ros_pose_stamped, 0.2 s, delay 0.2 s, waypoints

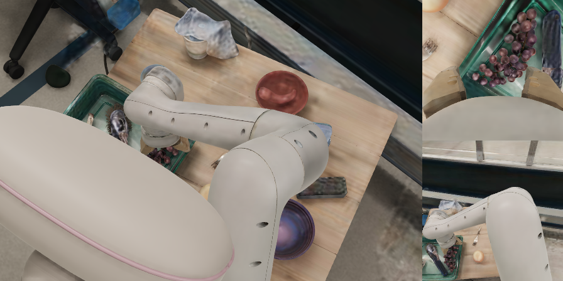R 465 195 102, 0 2 -100, -55 84 1, 94. Camera 39 -147 1310, 38 19 -91, 45 -89 0
pose: {position: {x: 0.4648, y: 0.1946, z: 0.1024}, orientation: {x: -0.284, y: 0.959, z: 0.007, w: 0.005}}
gripper: {position: 0.0939}

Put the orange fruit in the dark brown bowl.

pose: {position: {x: 0.4236, y: 0.0451, z: 0.0910}, orientation: {x: -0.224, y: 0.975, z: -0.002, w: 0.000}}
